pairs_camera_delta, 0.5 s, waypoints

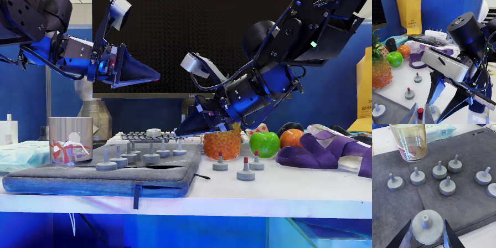R 0 13 458, -79 47 39, 44 -1 90, 32. L -56 -82 452, 93 17 33, 33 0 -94, 7. Camera 116, 0 -100 -3

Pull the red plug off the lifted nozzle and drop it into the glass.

R: position x=-65 y=+34 z=+21 rotation rx=-0.4 ry=+18.1 rz=-0.8 grip=-32 | L: position x=-120 y=+19 z=+41 rotation rx=-3.7 ry=-9.9 rz=+7.5 grip=-7
